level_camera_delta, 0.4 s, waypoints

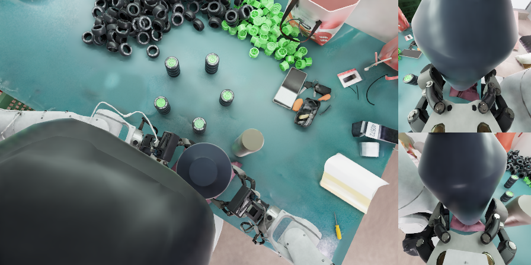R 56 763 -18, -76 27 59, 62 4 78, 102. L -27 764 28, 90 28 -33, -34 -4 -94, 96. Camera 1007, 0 99 15, 100 0 0

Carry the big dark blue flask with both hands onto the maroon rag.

R493502503502500504494 L504502495499501496494
